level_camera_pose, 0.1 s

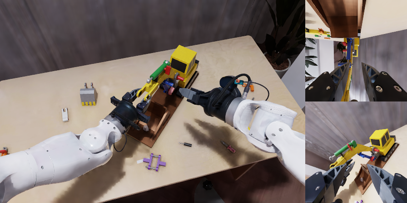R 108 580 398, -63 40 66, 72 63 30, 54. L -27 658 458, 53 15 83, -84 1 53, 29. Camera 819, 0 84 54, 100 0 0
R527645349437540566572563530054 L493665364553515583416501553029

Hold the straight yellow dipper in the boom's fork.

R529646350438545564577550539055
